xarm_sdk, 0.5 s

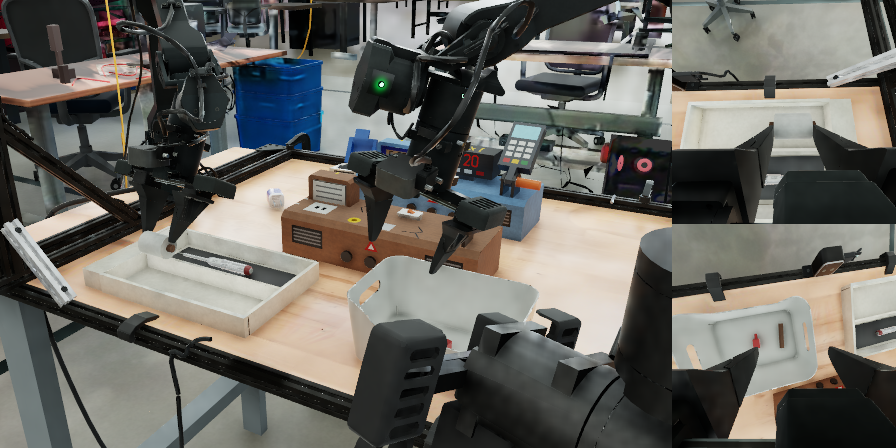R -239 -123 128, -15 21 -97, 18 97 18, 79. L -266 230 87, -49 0 -87, 1 100 0, 41. Camera -844 -372 426, 81 45 -38, 49 -87 -1
right.set_servo_cartesian([-238.6, -122.6, 128.2, 169.2, -10.7, 171.6])
right.set_gripper_position(839)
left.set_servo_cartesian([-266.0, 229.5, 87.4, -179.9, -29.5, 179.6])
left.set_gripper_position(441)

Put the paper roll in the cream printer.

right.set_servo_cartesian([-238.6, -122.6, 128.3, 169.2, -10.7, 171.5])
right.set_gripper_position(849)
left.set_servo_cartesian([-265.4, 229.7, 120.8, -179.7, -29.7, 179.4])
left.set_gripper_position(0)
